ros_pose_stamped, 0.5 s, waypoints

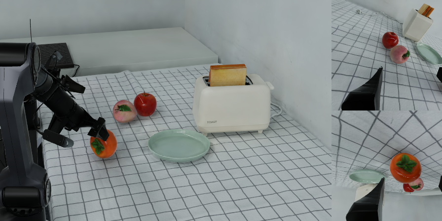R 168 -8 102, 51 39 -77, -61 79 0, 99. L 168 276 118, 90 -11 -41, 3 -94 34, 100. Camera 57 -1194 679, 24 88 -40, 96 -26 0
right_pose: {position: {x: 0.1681, y: -0.0075, z: 0.1022}, orientation: {x: -0.306, y: 0.889, z: 0.109, w: 0.323}}
right_gripper: {position: 0.0989}
left_pose: {position: {x: 0.1684, y: 0.2764, z: 0.1182}, orientation: {x: 0.833, y: 0.107, z: 0.525, w: 0.136}}
left_gripper: {position: 0.0998}

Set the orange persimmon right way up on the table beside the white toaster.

right_pose: {position: {x: 0.2073, y: 0.0258, z: 0.0424}, orientation: {x: -0.307, y: 0.889, z: 0.107, w: 0.323}}
right_gripper: {position: 0.0998}
